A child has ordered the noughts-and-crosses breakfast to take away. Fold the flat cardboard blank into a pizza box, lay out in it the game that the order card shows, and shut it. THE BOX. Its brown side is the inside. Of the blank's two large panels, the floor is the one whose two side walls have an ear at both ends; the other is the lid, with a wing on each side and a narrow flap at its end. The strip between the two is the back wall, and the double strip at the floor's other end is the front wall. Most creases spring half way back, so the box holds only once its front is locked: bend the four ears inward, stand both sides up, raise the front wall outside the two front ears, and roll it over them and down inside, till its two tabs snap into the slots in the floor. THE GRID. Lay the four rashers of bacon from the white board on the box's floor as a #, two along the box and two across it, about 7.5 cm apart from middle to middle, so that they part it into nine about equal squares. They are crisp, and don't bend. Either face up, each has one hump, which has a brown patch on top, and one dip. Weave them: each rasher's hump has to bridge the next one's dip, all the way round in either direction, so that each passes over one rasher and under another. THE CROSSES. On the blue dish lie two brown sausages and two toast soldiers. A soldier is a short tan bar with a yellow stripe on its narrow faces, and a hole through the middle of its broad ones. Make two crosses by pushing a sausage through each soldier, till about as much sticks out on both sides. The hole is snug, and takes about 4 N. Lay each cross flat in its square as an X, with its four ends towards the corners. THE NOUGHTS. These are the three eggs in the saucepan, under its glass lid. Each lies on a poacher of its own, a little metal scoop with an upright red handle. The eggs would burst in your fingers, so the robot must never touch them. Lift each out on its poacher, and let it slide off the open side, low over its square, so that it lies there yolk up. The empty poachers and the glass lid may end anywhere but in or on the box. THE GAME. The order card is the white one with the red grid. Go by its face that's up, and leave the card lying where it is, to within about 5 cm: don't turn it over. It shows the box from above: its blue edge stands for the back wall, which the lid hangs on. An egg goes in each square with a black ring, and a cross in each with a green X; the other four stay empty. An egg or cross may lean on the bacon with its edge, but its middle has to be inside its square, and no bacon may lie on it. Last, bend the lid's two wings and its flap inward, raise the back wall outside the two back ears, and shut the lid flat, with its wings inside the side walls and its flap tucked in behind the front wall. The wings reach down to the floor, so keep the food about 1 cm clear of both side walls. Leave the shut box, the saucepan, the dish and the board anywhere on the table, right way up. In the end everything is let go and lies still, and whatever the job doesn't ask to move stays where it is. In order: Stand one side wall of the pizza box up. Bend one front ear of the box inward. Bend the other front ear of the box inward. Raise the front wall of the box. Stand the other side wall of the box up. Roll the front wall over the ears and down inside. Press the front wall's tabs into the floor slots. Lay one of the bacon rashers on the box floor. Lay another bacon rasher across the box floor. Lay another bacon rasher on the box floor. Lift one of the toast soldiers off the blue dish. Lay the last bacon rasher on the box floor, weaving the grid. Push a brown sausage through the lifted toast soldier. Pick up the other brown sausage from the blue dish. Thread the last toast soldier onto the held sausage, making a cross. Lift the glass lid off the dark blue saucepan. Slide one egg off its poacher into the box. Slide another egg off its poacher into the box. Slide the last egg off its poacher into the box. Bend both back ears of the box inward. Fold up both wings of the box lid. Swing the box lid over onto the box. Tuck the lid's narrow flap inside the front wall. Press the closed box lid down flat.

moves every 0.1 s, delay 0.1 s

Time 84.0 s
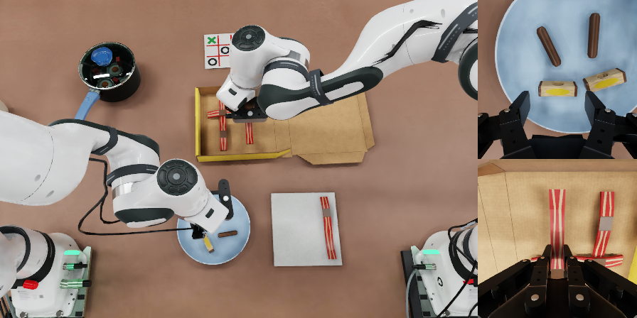C568 R500749381500600500400500496019e603633345 L466748305500600500514500401065e393593289

hold
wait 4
R499509500 L500506499
R499518500 L501510499
R499522501 L500513499
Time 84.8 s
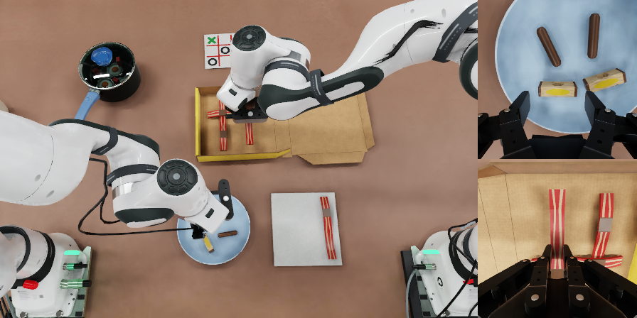C568 R500749380500600499400500496019e603633345 L466748305500600500514500401065e393593289

R498524502 L500515500
R496522502 L500512502
R494520502 L500508503
R493517502 L500504504
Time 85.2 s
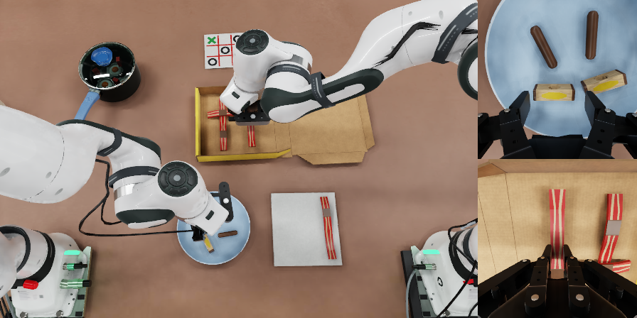C568 R501753380500600498400500496019e603633346 L466751304500600499513498401065e395594291

R492514502 L500502504
R492512503 L500501504
R492511504 L499501504
R493511504 L500502503
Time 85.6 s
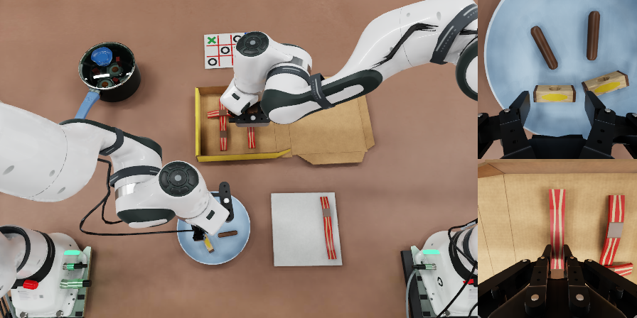C568 R501754379500600498400500496019e603634346 L466752305500600499514499401065e396595292

R493511504 L500501501
R493510505
R493507506
R494504505 L500504500
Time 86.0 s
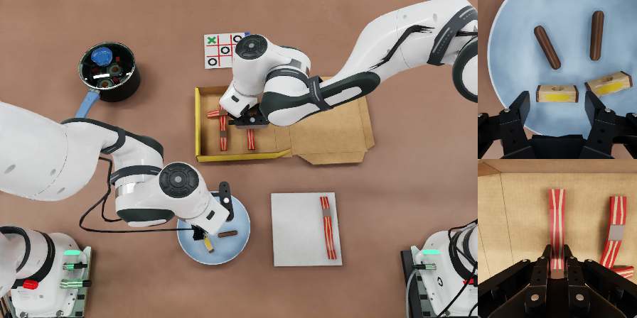C568 R500756379500600498400500495019e602635346 L466752305500600500514500401065e396595292

R497501504 L500507501
R500501502 L500510500
R502501500 L500511500
R502501500500501499515 L500510499
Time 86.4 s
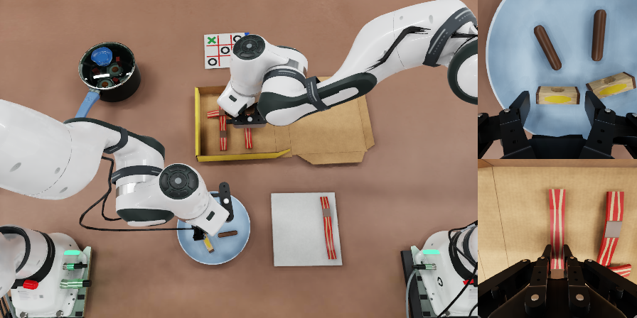C568 R499757381499600499400499495019e601637346 L466753305500600501514501401065e397595293

R502501499500500499515 L500509499
R502501499500500499515 L500507497
R502500499500500500507 L500505497
R501498499 L500503496
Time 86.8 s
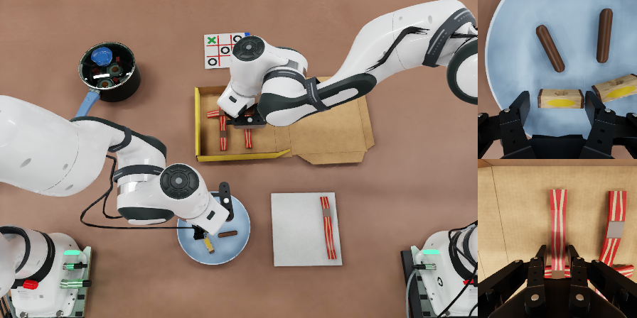C568 R499758380500600500400500496034e601637347 L466755306500600501514501401065e399596294

R501497500 L500502496
R501491500 L500502496
R501485500 L500502496
R501475500 L500502497
R503466499 L500502497
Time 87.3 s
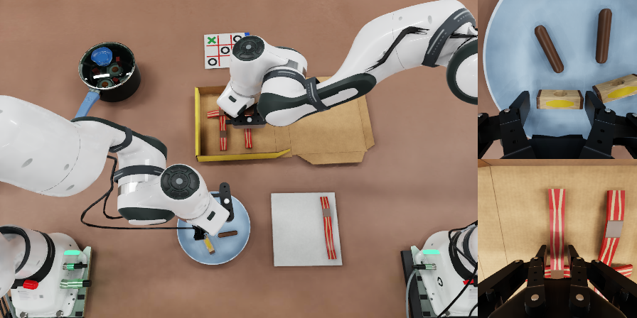C568 R498757381499600500400499496034e601637346 L466755306500600501514501401065e399596294

R513461487498500499500 L500502497
R523459473497500499500 L500502497
R540469449494500499510 L500502497499500500460
R555478429491500498510 L500502497499500500460
